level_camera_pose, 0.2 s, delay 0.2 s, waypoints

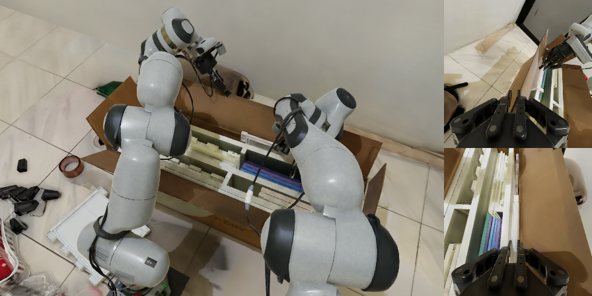R 201 921 655, -37 91 21, 40 -4 92, 17. L 23 859 856, 59 70 -40, 2 -52 -86, 17. Camera 1282, 0 82 57, 100 0 0
R550730414463591521540496592017 L506715464559570460502448414017

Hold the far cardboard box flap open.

R550730413463591520540496592000 L505715464559570460501449414000
